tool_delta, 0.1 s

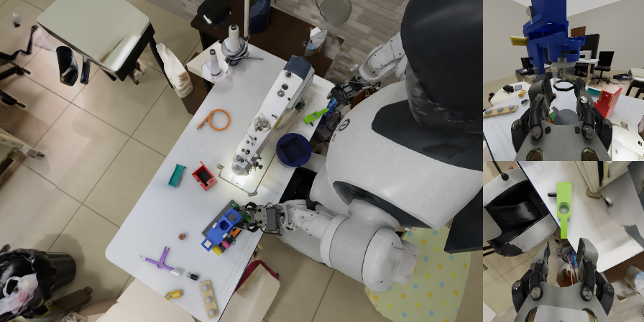R 413 947 503, -45 86 -25, -48 0 88, 53. L -24 806 1, -94 -34 -6, -6 1 100, 39. Camera 1017, 0 97 24, 100 0 0

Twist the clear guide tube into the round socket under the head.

R500500500500500500501 L500500500500500500461
